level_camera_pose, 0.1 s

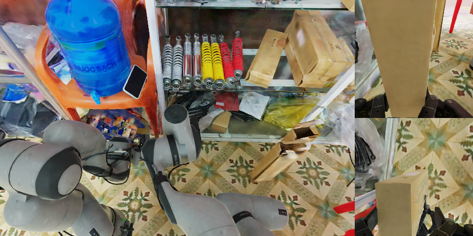R -16 821 412, -1 98 21, 12 21 -97, 89. L -49 970 422, 90 42 12, 13 1 -99, 53. Camera 1143, -1 83 56, 100 1 0
R496705353499598521512521403089 L488742356590542512513501401053

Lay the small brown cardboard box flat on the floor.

R496700346498598517512518402089 L488744356590542511512500401012
